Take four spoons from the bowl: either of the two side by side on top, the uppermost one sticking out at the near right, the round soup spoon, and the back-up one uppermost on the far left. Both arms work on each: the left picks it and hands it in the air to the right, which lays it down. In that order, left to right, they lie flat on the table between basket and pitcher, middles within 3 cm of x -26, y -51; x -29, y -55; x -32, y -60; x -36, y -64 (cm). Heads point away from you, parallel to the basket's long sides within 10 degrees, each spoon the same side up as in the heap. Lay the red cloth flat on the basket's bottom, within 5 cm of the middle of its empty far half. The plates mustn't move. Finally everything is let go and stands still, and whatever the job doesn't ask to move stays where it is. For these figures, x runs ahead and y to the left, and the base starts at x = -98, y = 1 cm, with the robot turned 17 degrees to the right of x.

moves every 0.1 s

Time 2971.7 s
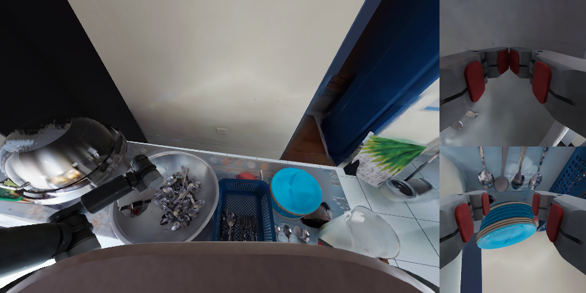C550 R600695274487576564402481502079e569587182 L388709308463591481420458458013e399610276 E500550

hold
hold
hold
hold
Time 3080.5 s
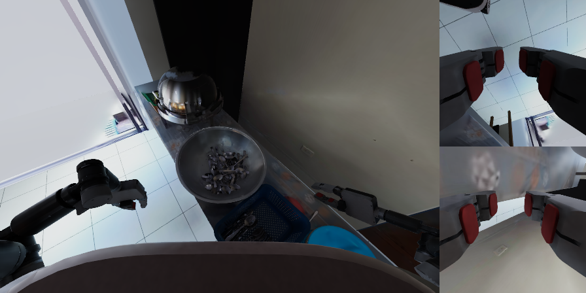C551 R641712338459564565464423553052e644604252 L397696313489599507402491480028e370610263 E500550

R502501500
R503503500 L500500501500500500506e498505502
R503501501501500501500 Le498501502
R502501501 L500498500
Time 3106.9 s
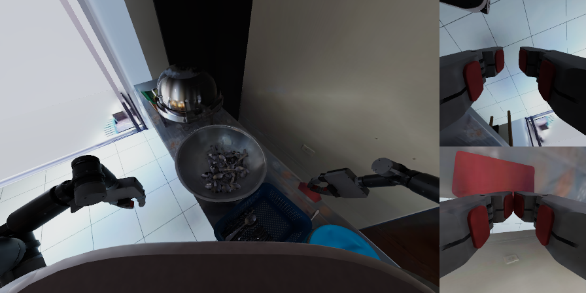C550 R636713347474591532438458567014e648586266 L394689314489599506403491479027e367606265 E500550

hold
L500501500500500500506
L500501500500500500506
hold
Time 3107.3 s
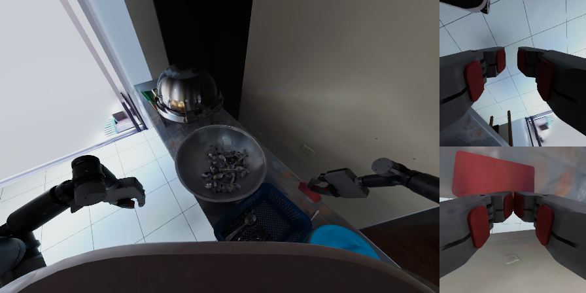C550 R636713347474591532438458567014e648586266 L394689314489599506403491479027e367606265 E500550

hold
L500500500500500500506
hold
hold
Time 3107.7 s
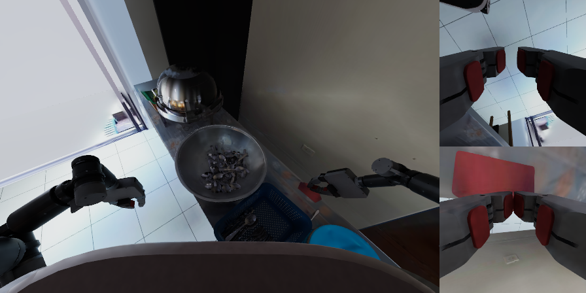C550 R636714347474591532438458567014e648586266 L394689314489599506403491479030e367606265 E500550

L500501500500500500506
hold
hold
L500500500500500500507
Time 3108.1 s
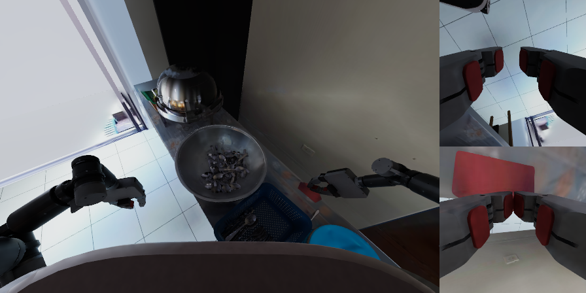C550 R636714347474591532438458567014e648586266 L394689314489599506403491479033e367606265 E500550

hold
hold
L500501500500500500506
L500501499500500500506
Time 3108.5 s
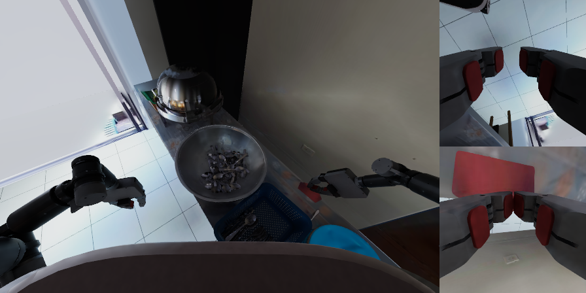C550 R636714347474591532438458567014e648586266 L394689314489599506403491479031e367606265 E500550

hold
hold
L500500500500500500508
hold
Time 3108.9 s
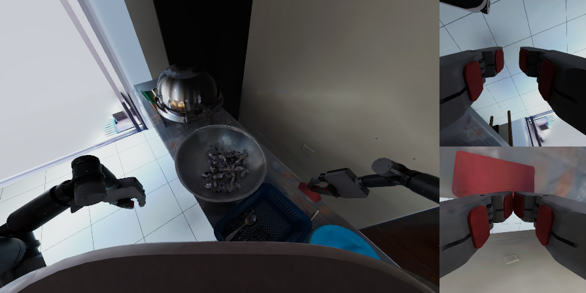C550 R636714347474591532438458567014e648586266 L394689314489599506403491479032e367606265 E500550

hold
L500501500500500500506
L500501500500500500505
hold
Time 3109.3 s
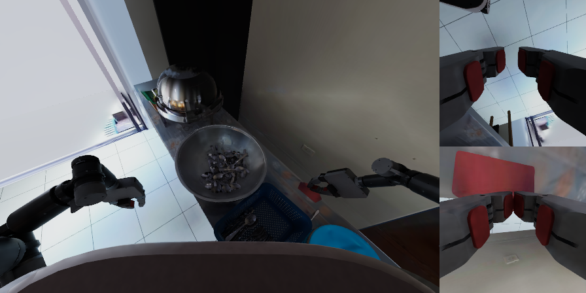C550 R636714347474591532438458567014e648586266 L394689314489599507403491479026e367606265 E500550

hold
L500501500500500500507
hold
hold
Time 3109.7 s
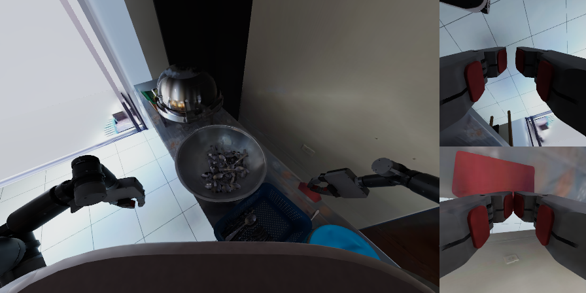C550 R636714347474591532438458567014e648586266 L394689314489599507403491479028e367606265 E500550

L500500500500500500507
hold
hold
L500501500500500500506
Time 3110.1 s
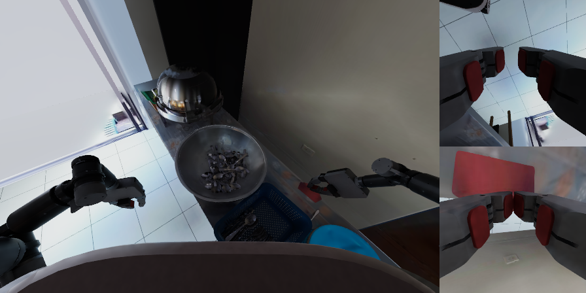C550 R636714347474591532438458567014e648586266 L394689314489599507403491479031e367606265 E500550

L500501500500500500505
hold
L500500500500500500505
L500500500500500500507
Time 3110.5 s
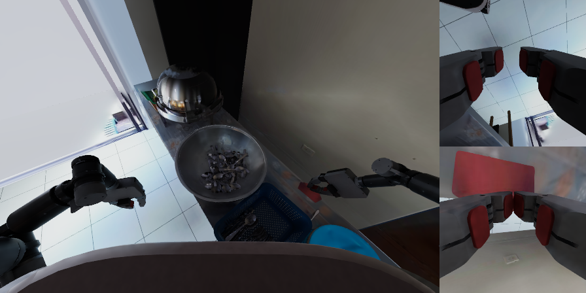C550 R636714347474591532438458567014e648586266 L394689314489599507403491479033e367606265 E500550

hold
hold
L500501500500500500506
hold
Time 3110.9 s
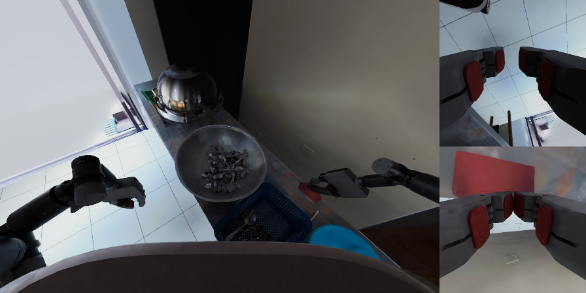C550 R636714347474591532438458567014e648586266 L394689314489599507403491479027e367606265 E500550

hold
L500500500500500500509
hold
hold
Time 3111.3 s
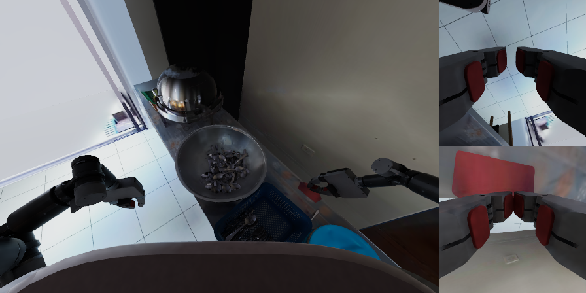C550 R636713347474591532438458567014e648586266 L394689314489599507403491479028e367606265 E500550

L500501500500500500508
hold
hold
L500500500500500500506
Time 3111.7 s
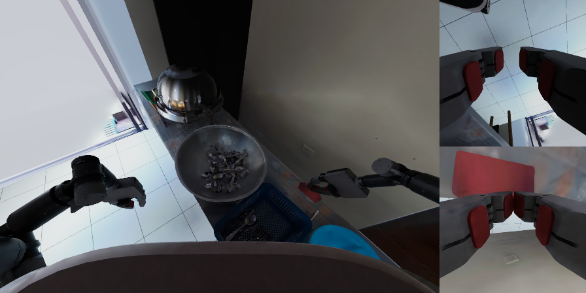C550 R636713347474591532438458567014e648586266 L394689314489599507403491479033e367606265 E500550

hold
hold
hold
L500501500500500500508
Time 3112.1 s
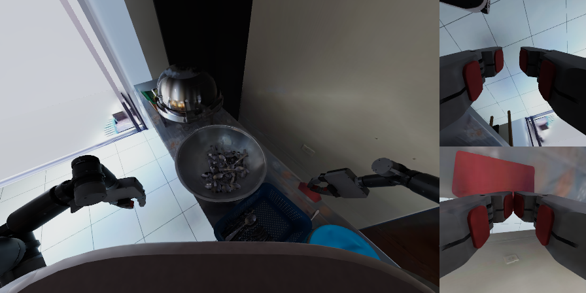C550 R636713347474591532438458567014e648586266 L394689314489599507403491479032e367606265 E500550

hold
hold
L500501500500500500508
hold
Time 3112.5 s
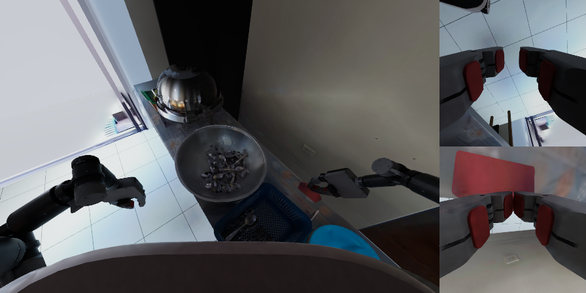C550 R636713347474591532438458567014e648586266 L394689314489599507403491479028e367606265 E500550

hold
L500500500500500500506
hold
hold
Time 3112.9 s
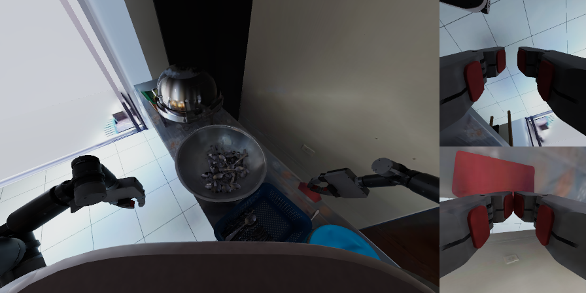C550 R636713347474591532438458567014e648586266 L394689314489599507403491479026e367606265 E500550

L500501500500500500505
L500501500500500500507
R502501501501500500500
R504500502
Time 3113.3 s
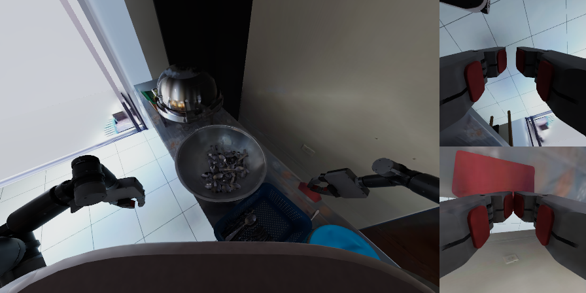C550 R636713347473591533438458566014e648586266 L394689314489599507403491479028e367606265 E500550

R505500502 L500500500500500500509
R505500504
R505501504
R504501504 L500501500500500500508
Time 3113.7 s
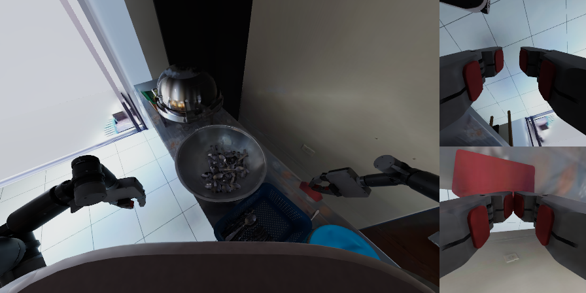C550 R638713348474591533438458566014e647586268 L394689314489599507403491479033e367606265 E500550

R502497503
R500494501
R504490496500500500526 L500501500500500500506
R509486493500500500527
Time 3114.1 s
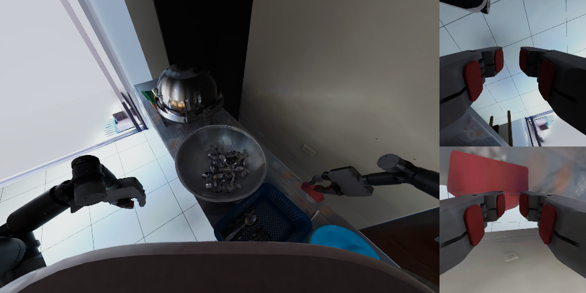C550 R640710348473591533438458566036e649585266 L394689314489599507403491479031e367606265 E500550

R515485488504502504530
R519487485508505509519
R513494489505504505505 L500500500500500500507
R505500496
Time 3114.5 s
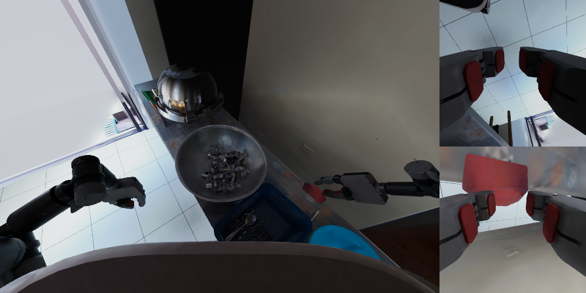C550 R645706343469586541444449565058e653584257 L394689314489599507403491479031e367606265 E500550

R500502498
R500500500500500500505 L500501500500500500506
hold
hold
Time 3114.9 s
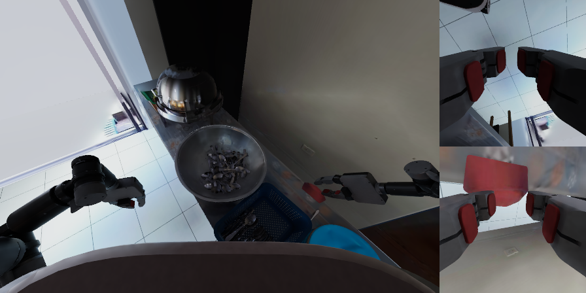C550 R645706343469586541444449565060e654584257 L394689314489599507403491479027e367606265 E500550

L500500500500500500505
L500500500500500500506
hold
hold
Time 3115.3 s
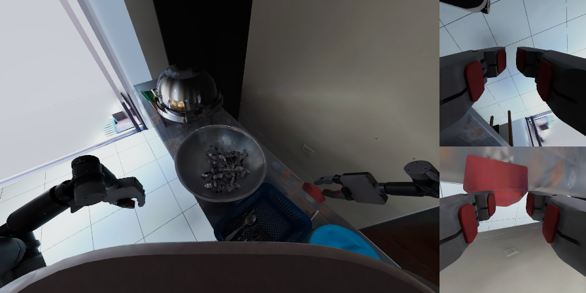C550 R645706343469586541444449565059e654584257 L394689314489599507403491479024e367606265 E500550

L500501500500500500508
hold
hold
R500501501500500500505 L500500500500500500506
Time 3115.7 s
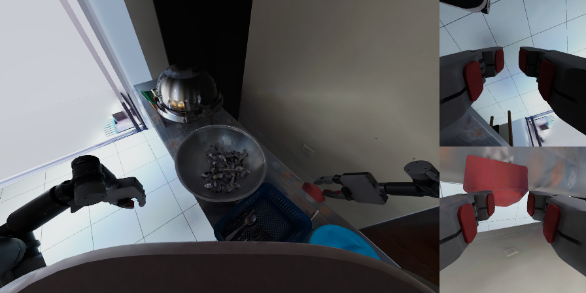C550 R645706343469586541444449565062e654584257 L394689314489599507403491480031e367606265 E500550

L499500500
hold
L500501499500500500505
L500501499500500500507
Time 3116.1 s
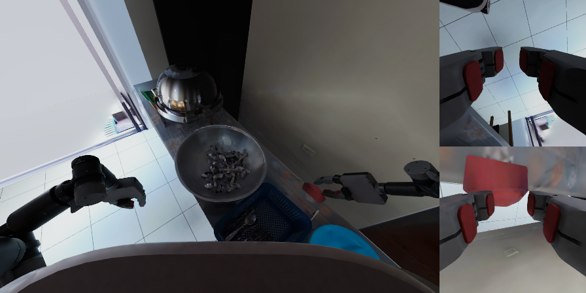C550 R645706343469586541445448565062e654584257 L394689314489599507403491480034e367606265 E500550

hold
hold
L500500500500499500509
hold
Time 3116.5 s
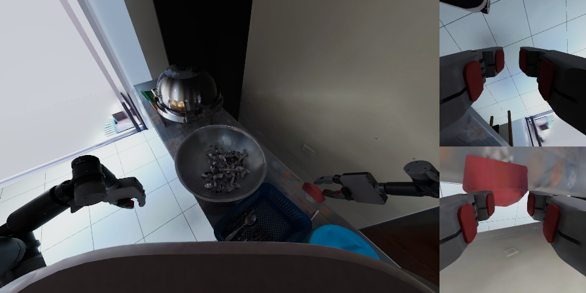C550 R645706343469586541445448565060e654584257 L394689314489599507403491479027e367606265 E500550

hold
L500501500500500500507
hold
hold
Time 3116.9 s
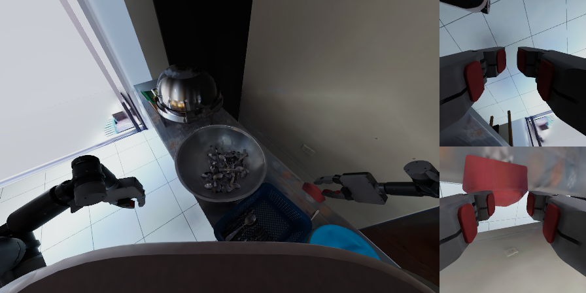C550 R645706343469586541445448565060e654584257 L394689314489599507403491479027e367606265 E500550

L500501500500500500505
L500500500500500500505
hold
hold
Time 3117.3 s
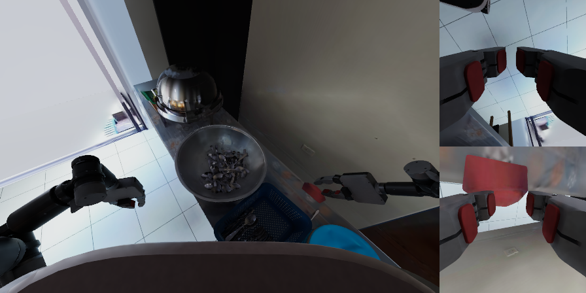C550 R645706343469586541445448565059e654584257 L394689314489599507403491479029e367606265 E500550

L500501500500500500508
hold
hold
L499501499500500500507
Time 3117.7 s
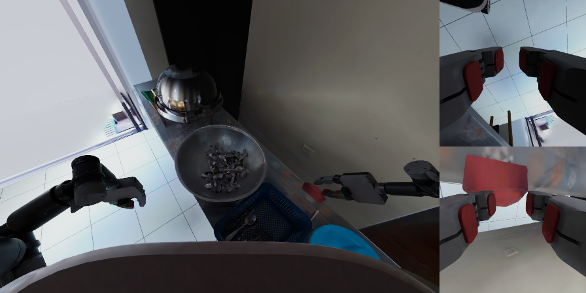C550 R645706343469586541445448565058e654584257 L394689314489599507403491479033e367606265 E500550

hold
hold
L500500500500500500505
L500500500500500500506
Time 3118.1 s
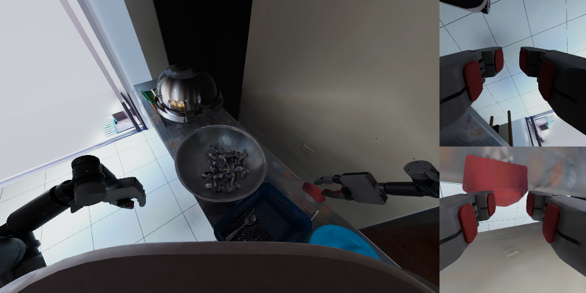C550 R645706343469586541445448565059e654584257 L394689314489599506403491479034e367606265 E500550

hold
hold
L500501500500500500508
hold
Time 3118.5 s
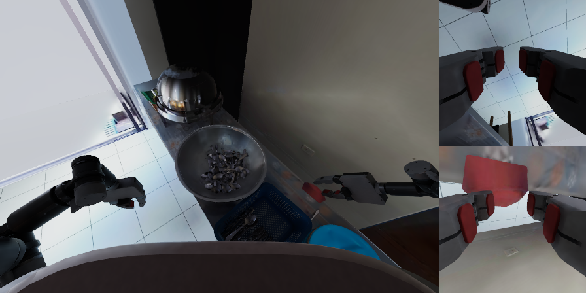C550 R645706343469586541445448565062e654584257 L394689314489599506403491479031e367606265 E500550

hold
L500500500500500500506
hold
hold
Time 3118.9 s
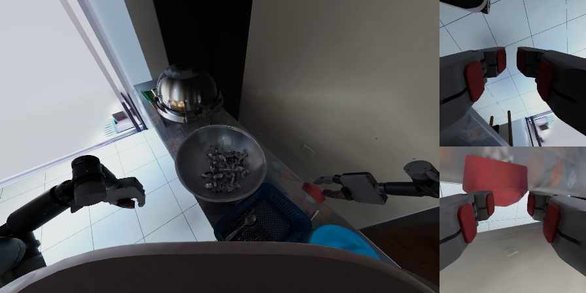C550 R645706343469586541445448565062e654584257 L394689314489599506403491479026e367606265 E500550

L500501500500500500506
L500501500500500500506
hold
hold
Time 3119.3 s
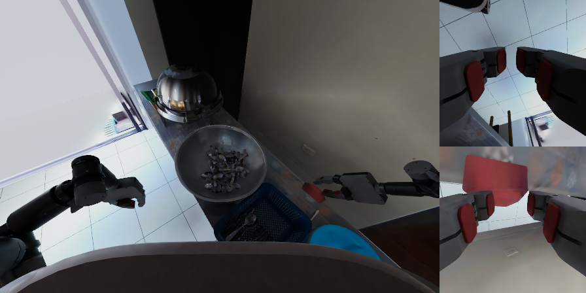C550 R645706343469586541445448565060e654584257 L394689314489599506403491479029e367606265 E500550

L500500499500500500508
hold
hold
L500501500500500500508
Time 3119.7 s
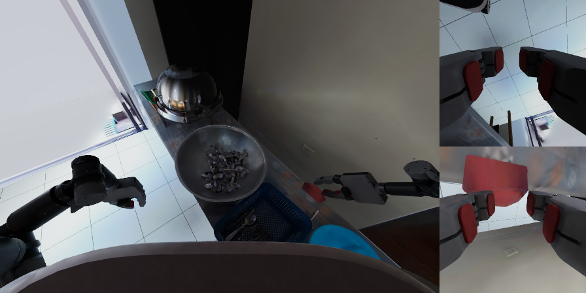C550 R645706343469586541445448565059e654584257 L394689314489599507403491479033e367606265 E500550

hold
hold
L500500500500500500506
L499500500500500500506
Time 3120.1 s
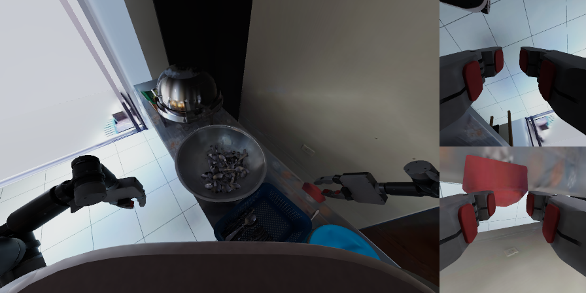C550 R645706343469586541445448565059e654584257 L394689314489599507403491479031e367606265 E500550

hold
hold
L500501500500500500509
hold
